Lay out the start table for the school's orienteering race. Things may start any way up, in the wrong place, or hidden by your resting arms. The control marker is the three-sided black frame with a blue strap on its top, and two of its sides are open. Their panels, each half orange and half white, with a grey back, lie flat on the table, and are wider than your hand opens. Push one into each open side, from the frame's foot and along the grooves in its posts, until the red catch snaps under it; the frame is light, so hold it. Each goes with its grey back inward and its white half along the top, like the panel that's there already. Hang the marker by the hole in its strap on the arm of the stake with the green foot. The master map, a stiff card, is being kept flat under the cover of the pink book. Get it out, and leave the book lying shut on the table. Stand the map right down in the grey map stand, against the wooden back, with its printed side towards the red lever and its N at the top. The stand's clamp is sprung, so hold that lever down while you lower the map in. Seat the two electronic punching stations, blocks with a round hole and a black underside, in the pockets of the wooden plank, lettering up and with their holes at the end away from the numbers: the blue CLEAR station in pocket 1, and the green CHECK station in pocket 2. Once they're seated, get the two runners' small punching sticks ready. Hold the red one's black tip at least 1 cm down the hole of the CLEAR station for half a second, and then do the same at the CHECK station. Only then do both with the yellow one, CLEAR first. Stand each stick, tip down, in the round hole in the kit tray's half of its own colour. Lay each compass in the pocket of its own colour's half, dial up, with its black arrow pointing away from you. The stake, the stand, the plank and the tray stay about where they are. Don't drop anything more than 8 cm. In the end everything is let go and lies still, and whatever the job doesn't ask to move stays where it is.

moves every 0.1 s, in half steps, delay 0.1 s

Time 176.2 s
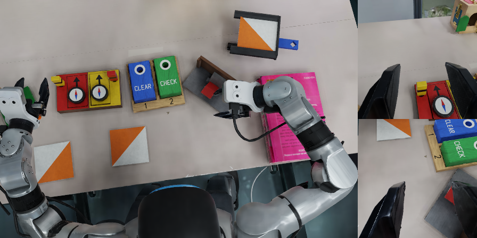C577 R516700298424565503503498600047e570667255 L413690312504526597600499496047e423694229

L500560504
L500550504
L502548502
L502548502
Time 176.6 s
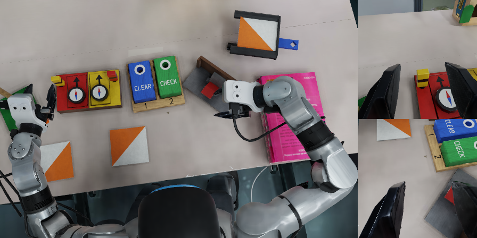C577 R516700298424565503503498600047e570667255 L413700312503525597600499497047e426698227

L502538502
L501530506
L503526508
L505522510
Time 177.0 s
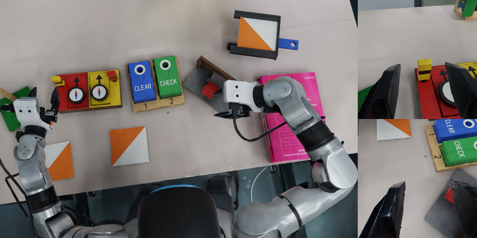C577 R516700298424565503503498600047e570667255 L412706313503525597600500497047e427700227

L507516513
L507514513
L507516511
L505514510
